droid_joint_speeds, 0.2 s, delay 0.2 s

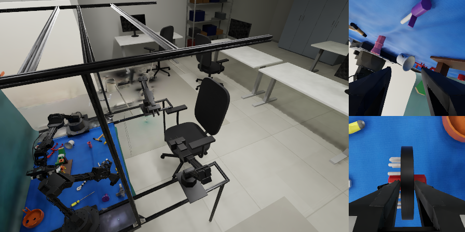R joints -13 47 -49 4 61 -9, 140 180 155, 6 50 -86, 99 -10 1, 14. L joints -53 -2 50 77 44 27, -161 159 110, 22 -77 -59, 79 50 -36, 30. Camera -346 1033 1182, -32 -70 -63, -91 42 0

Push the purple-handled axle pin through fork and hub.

[0.00, 0.00, 0.00, 0.00, 0.00, 0.00, 1.00, 0.08, 0.02, 0.06, 0.00, -0.27, 0.64, 0.55]
